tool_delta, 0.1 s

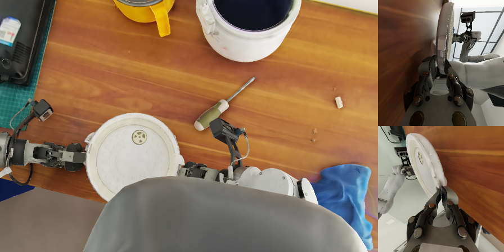R -15 983 74, -75 63 22, 61 78 -17, 2. L -239 993 109, 98 21 -7, 21 -98 -1, 15. Camera 1048, 0 98 18, 100 0 0

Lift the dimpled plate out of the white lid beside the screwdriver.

R497497501490499499498 L499500503500499500485
